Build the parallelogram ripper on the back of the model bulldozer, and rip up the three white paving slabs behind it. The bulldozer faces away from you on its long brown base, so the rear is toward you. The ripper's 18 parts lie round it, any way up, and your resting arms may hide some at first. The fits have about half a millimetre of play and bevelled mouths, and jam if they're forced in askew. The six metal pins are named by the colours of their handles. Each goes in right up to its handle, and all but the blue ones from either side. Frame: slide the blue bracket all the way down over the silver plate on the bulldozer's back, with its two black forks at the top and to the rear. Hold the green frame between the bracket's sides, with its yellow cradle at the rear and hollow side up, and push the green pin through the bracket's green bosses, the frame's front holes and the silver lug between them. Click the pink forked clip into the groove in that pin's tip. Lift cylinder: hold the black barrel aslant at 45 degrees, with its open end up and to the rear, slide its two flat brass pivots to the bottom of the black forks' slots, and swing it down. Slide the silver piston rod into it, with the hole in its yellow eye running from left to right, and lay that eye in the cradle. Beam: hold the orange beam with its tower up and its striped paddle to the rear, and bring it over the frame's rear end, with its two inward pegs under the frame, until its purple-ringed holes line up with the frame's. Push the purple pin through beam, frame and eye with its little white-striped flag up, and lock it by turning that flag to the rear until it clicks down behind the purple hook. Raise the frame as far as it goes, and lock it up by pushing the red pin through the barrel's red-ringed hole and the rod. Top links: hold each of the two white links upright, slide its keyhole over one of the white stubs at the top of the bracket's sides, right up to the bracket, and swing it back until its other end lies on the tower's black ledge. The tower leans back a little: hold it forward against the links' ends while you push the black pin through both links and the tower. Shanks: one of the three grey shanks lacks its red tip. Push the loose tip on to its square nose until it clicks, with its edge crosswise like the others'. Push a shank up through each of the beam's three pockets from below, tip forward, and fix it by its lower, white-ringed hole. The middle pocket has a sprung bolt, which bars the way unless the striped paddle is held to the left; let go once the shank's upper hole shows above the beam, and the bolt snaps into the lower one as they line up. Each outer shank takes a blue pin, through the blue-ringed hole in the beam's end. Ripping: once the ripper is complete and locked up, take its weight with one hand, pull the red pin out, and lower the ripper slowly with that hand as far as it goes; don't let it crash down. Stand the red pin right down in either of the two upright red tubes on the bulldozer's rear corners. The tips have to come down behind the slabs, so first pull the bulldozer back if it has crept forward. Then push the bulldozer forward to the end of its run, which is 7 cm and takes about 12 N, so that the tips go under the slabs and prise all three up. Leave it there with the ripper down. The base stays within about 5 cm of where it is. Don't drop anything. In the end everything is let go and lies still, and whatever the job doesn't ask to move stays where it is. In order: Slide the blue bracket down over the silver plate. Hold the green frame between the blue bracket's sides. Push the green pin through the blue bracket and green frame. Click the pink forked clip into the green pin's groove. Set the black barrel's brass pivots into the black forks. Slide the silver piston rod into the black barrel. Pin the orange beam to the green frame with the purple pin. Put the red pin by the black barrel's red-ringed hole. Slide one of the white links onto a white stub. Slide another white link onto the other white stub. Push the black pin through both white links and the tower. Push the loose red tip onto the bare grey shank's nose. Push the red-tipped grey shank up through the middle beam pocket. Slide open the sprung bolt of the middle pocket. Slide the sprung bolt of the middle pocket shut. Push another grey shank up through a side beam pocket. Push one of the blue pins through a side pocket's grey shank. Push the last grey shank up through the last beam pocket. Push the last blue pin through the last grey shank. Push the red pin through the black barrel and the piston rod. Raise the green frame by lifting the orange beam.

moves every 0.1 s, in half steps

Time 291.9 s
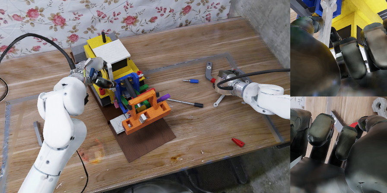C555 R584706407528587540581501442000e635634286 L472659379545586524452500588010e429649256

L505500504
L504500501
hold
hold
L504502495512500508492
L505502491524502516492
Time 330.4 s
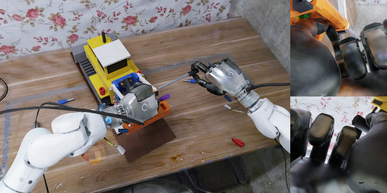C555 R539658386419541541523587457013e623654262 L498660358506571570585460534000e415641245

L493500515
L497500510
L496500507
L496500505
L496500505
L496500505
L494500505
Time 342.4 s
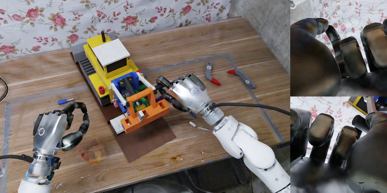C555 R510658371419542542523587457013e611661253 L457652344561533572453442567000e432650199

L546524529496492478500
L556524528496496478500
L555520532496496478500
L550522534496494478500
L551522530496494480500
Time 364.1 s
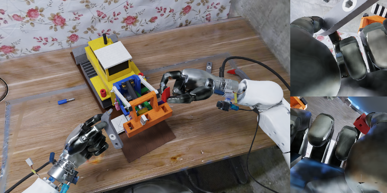C555 R511628343425465444561493421013e611660272 L473644333576442528520563575010e422642199

R464472501484492524490 L569466515482518469492
R466474502487492523490 L569470513484516472492
R470476501490494520490 L562474511487514475492
R475482501491494516490 L552478508489510480492
R485490500493496508490 L532486506495506488492
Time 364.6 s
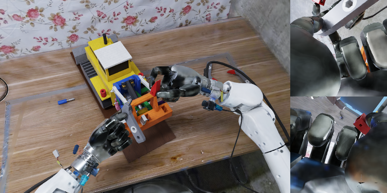C555 R505622343435448445566497425013e602663274 L487639335566431528541565564010e424646205

R489494501494498506490 L526488504497504491492
R490492499496498507490 L526490504495504490492
R488494498496496507490 L529492503495506490492
R488494498496496507490 L525490501497506491492
R490496499496498505490 L520492504499504491492
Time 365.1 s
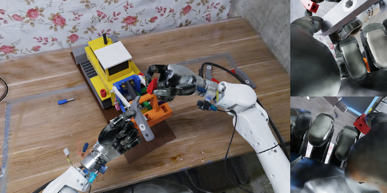C555 R502620343439443445568498426013e599664274 L492637336562427528548564560010e426649207

R492496500496498505490 L518494503498502493492
R492496500496498505490 L516496503496502492492
R492496500496498505490 L516494501496502492492
R492498500 L515492500497502495492
R496500501 L510494501
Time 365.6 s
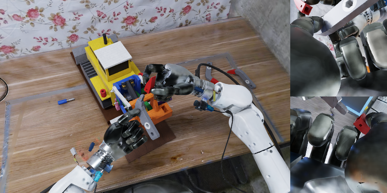C555 R501619343441440445569499427013e597664275 L495636337559425530552563557010e428650208

L506496500
L504496499
hold
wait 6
R496504499497500501490
R492510500
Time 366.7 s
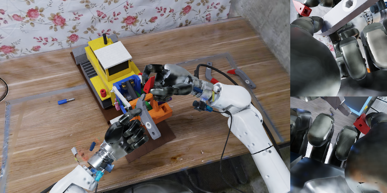C555 R500620343442439446569499427013e596664275 L496636337558424530552563557010e428650208

R492512500496498501490
R493512502
R491512501
R494510500498500499490
R496504499
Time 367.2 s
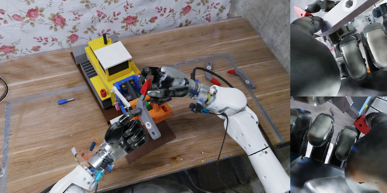C555 R499622343442438447569497428013e595665274 L496636337558424530552563557010e428650208

hold
hold
hold
R501500498
R501500496502500501490
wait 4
R499506497
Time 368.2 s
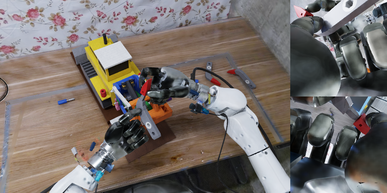C555 R499622343442438447569498428013e595665274 L496636337558424530552563557010e428650208

R497510497
R497512497
R497512497
R497512497
R497512497
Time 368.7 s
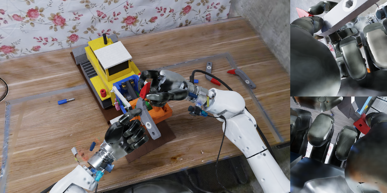C555 R498625342442438447569498428013e594665273 L496636337558424530552563557010e428650208

R497510497
R496510499
R495514496
R493516496
R494514498
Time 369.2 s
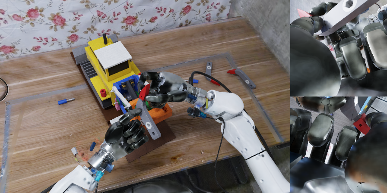C555 R498626342443438447569499427013e594665273 L496636337559425530552563557010e428650208

R494516498
R493518496
R493518496
R493520496
R491522495
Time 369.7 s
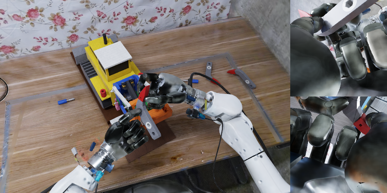C555 R497627342443438446569500427013e593665273 L496636337559425530552563557010e428650208

R491522495
R491524495
R491524495
R491522495
R491520495 L500496500
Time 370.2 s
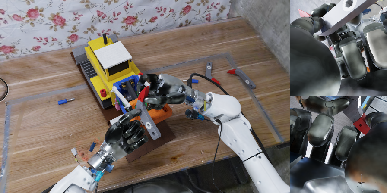C555 R497628342443437447568500427013e593666272 L496637337559425530552564557010e428650208

R491520495 L500494500
R493520496 L501494498
R494518494 L501494498
R494518494 L501494498
R493518496 L500492500
R495508494 L500494500
R497500495 L500494500
R501494496 L500494500
R504490499
R506486500
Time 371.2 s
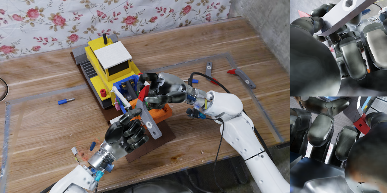C555 R497626341443438447569498428013e594665273 L496635337558424529553563557010e428650208

R506482502 L499506502
R506486502 L497508501
R506490502 L497510503
R506492502 L497512503
R506492502 L497512503
R503492503 L497510503
R503492503 L497510503
R503492503 L497510503
R503492503 L497510503
R504492501 L497510503
R504492501 L497510503
R501500503 L497510503
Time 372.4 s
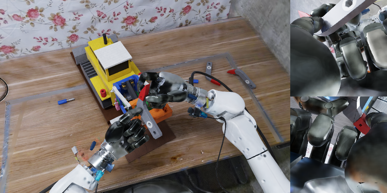C555 R498625341442439447569497428013e595665273 L496634336558424528553562558010e428650208

R499506502 L497510503
R497510501 L497510503
R494514500 L497510503
R494516500 L497508501
R492520498 L497506501
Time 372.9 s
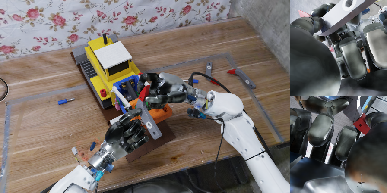C555 R498627342442438447569498427013e594665272 L496636337559424529553563557010e428650208

R492516498
R493512496
R495510496
R495510496
R495510496
R495510496
R495508496
R495508496
R497506497 L500496500
R497506497
R499504497500500500514
R498502499500500500509
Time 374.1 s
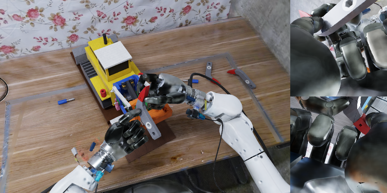C555 R497628342442438447569499427016e593665272 L496636337558425530552563557010e428650208

R499504497500500500518
R501502498500500500512
R500502500500500500507
L503502499
hold
